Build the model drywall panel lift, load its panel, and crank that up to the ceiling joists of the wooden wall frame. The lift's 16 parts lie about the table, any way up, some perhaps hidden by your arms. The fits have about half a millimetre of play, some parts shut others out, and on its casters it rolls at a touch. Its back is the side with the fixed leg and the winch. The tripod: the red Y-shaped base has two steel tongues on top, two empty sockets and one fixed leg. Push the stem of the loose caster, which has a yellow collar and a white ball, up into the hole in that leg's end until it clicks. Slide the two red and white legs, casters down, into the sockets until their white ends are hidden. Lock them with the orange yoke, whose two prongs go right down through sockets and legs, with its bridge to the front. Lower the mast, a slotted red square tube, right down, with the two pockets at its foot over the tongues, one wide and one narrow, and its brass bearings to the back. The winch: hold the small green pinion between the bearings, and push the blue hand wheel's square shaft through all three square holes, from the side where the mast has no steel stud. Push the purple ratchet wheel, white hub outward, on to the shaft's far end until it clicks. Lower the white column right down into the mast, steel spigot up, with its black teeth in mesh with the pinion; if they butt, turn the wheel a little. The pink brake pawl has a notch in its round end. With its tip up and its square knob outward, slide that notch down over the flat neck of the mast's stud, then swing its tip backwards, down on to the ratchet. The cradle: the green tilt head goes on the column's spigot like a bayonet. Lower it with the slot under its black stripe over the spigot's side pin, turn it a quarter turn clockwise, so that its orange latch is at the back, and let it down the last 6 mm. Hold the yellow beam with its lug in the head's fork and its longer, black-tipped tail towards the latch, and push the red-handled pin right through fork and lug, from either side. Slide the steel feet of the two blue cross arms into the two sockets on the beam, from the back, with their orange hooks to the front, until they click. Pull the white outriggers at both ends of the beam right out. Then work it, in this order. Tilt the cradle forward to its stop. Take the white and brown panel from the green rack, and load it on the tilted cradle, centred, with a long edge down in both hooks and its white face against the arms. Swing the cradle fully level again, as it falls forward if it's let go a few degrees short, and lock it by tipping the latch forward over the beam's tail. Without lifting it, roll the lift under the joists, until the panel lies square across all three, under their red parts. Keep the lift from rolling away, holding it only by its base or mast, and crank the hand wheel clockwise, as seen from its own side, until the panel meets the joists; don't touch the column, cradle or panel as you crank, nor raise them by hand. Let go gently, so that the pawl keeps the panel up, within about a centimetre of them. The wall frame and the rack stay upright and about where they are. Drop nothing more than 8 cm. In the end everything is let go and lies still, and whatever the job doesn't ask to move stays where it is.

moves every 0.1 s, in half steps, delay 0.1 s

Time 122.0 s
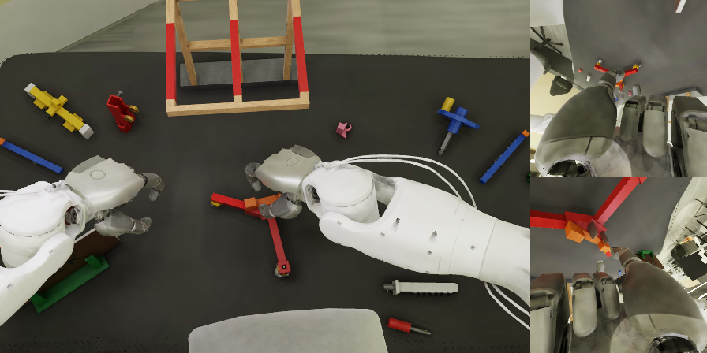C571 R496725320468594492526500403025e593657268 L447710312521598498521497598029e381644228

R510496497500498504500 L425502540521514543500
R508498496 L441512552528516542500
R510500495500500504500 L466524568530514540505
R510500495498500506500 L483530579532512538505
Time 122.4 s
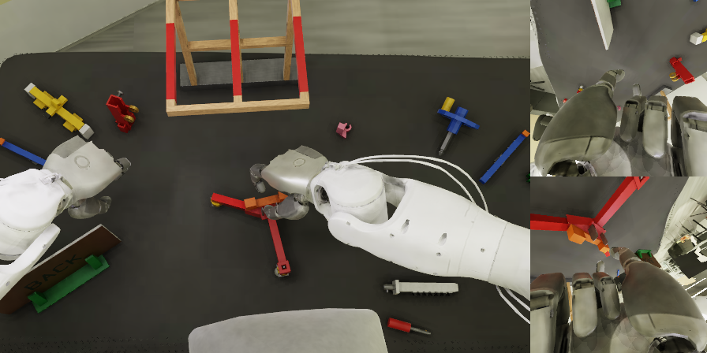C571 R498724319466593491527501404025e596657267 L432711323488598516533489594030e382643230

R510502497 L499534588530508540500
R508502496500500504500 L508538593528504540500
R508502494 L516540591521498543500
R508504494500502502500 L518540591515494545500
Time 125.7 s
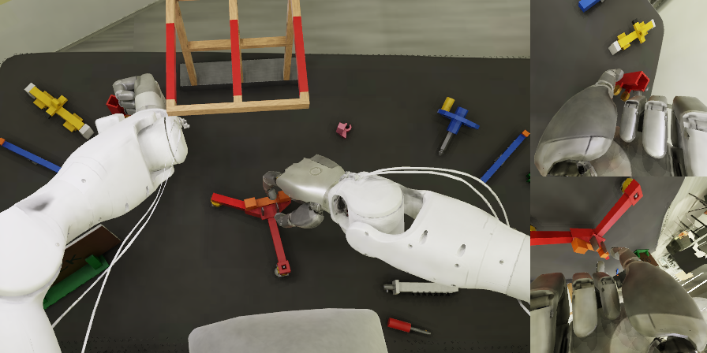C571 R502725316462592491525501403025e601658263 L426733368418550528532500595033e423653276

L498502500500500500484
L500500500500500500484
L500500500500500500495
hold
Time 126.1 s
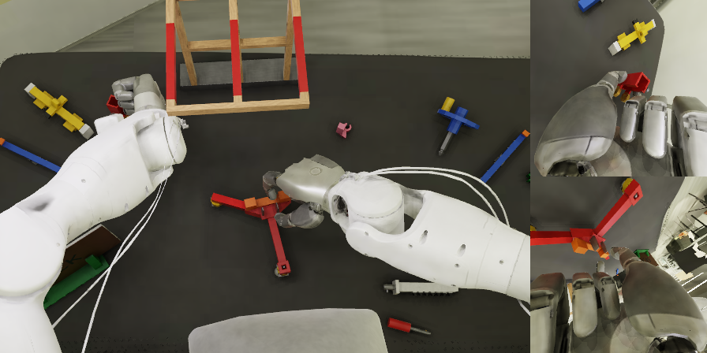C571 R502725316462592491525501403025e601658263 L426734368418550528532500595021e423653276

hold
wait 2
L500500500500500500481
L500500500500500500481
L500500500500500500483
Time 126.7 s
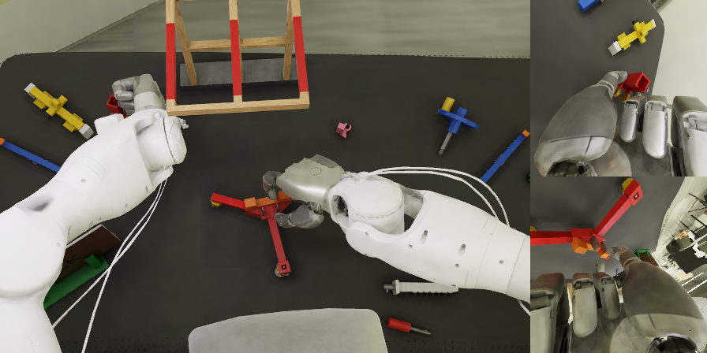C571 R502725316462592491525501403025e601658263 L426734368418550528532500595021e423652276

L500500500500500500483
L500500500500500500483
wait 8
R500500502500502502500 L499476490498504500490
R502500506 L499452482498508500490
R503498514500504506500 L497454458498516500490
R501496518499504510500 L498464432494526498490
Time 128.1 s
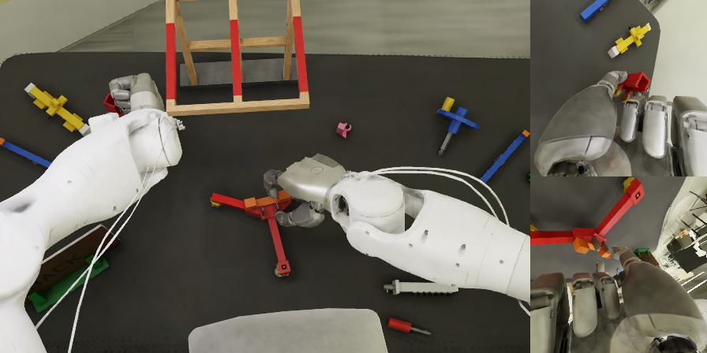C571 R503725317460591491524501403025e601658263 L426728364420550532538501593021e417647273

R502496526499506514500 L511474423496534496490e439432454
R504496532497508518500 L531484420498538494490e453436457
R506496534497508518500 L558486435499534490490
R504494534499510516500 L579486455501530490490
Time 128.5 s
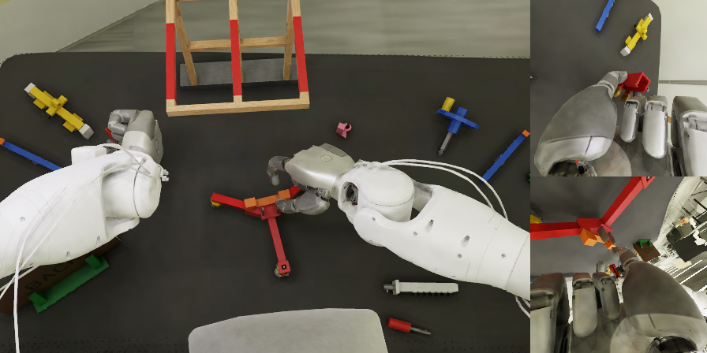C571 R504724323450586493519503402025e601660262 L432723348433554550561502580021e406634265

R502496528499508514500 L592480468501524490490e518468507
R502496526497506514500 L600476474499518490490e533464518
R503496524497506514500 L600468474494518494490
R503496524499506512500 L594466468490516495490
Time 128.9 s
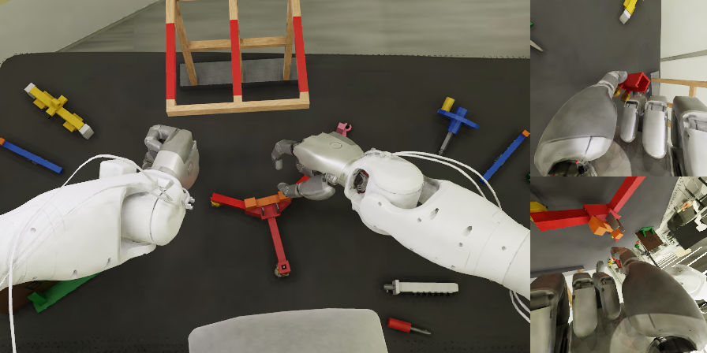C571 R504723329442581495513503401025e600662262 L449719341445559560572497569021e407629265

R501496522499506512500 L591460459490516495490
R501496522499506512500 L587458453490518497490
R503496524497506512500 L585462449492522500490e530456502
R502496526497506512500 L584468445494526500490e534456504
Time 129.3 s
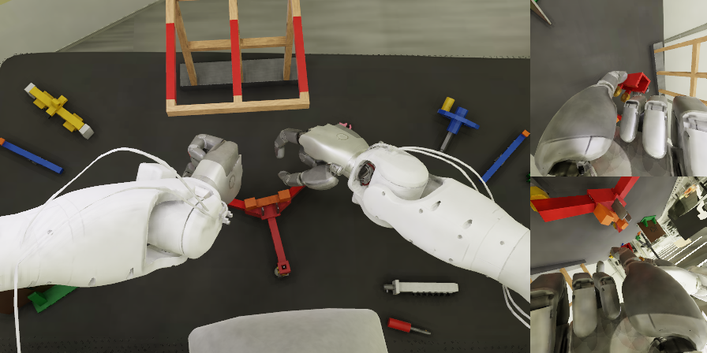C571 R505722335434575497508503400025e599665262 L472710331457565562582500557021e413622266

R502496526499506514500 L585484449502530504490
R502496528499508516500 L587498453510534505490
R502496530497508516500 L588518463522538507490
R502494530497508516500 L586532473529540510490
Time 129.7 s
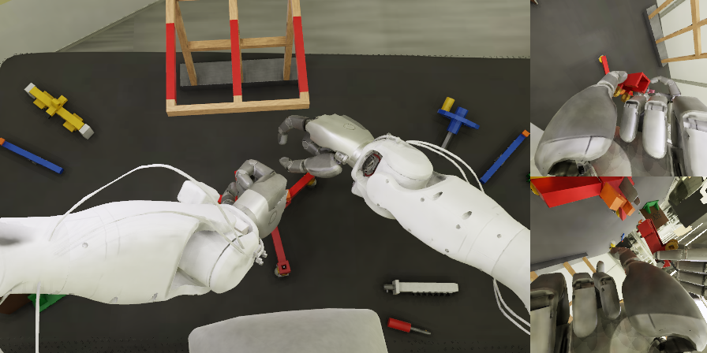C571 R506721341426567500502502400025e597668263 L491708321471561574593501536021e421617269

R501496516500504508500 L547524483516522505490e555502521
L510506497e522492503
hold
hold
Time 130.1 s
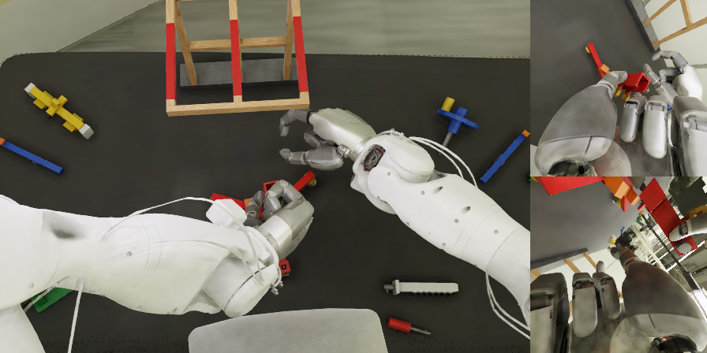C571 R506721344423564501499501400025e596669263 L499711318480552583597501523021e431618273

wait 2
R508492498490514493500
R516486495481528485500
R522482495477530481500
R522482495477530481500
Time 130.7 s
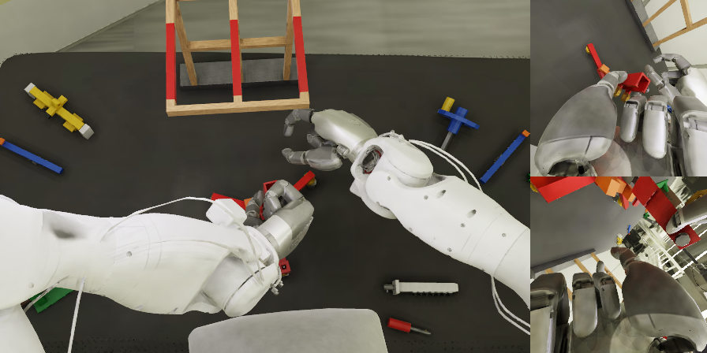C571 R508719343428570505486492401025e598666262 L499711318480552583597501523021e431618273

R520480495479532483500
R520480493479532483500
R512488497487516489500
R504498500e500486506
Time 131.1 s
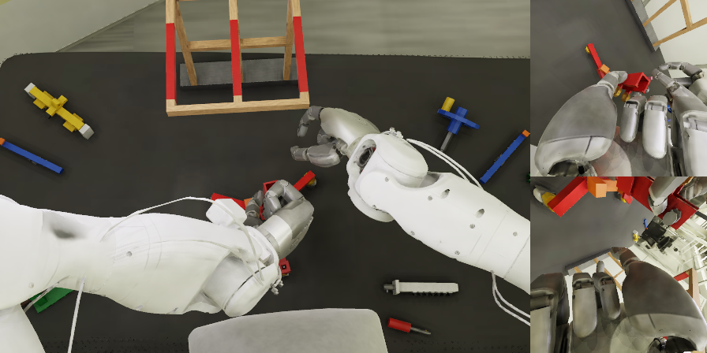C571 R513715342440579508463481409025e600661263 L499711318480552583597501523021e431618273

Re500490504
hold
hold
hold
